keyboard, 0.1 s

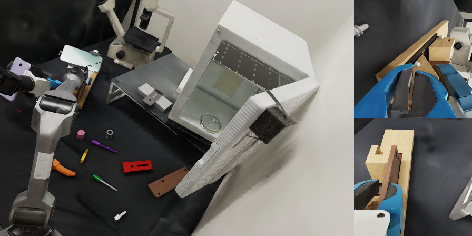R -163 789 924, -1 65 76, 100 1 0, 20. L -236 797 839, 24 58 78, 16 -82 55, 0. Camera 867, 26 66 71, 93 -37 0

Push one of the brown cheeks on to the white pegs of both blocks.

R> r3
